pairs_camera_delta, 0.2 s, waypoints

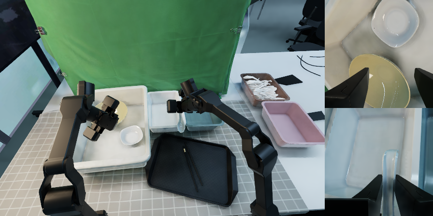R 92 4 827, -29 14 95, 96 1 29, 10. L -235 60 712, 18 28 94, -47 87 -16, 45. Camera 794, -1 -69 -72

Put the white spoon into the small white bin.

R: position x=-43 y=-43 z=+38 rotation rx=+12.1 ry=-5.1 rz=-11.3 grip=-10 | L: position x=+0 y=+0 z=+0 grip=+1
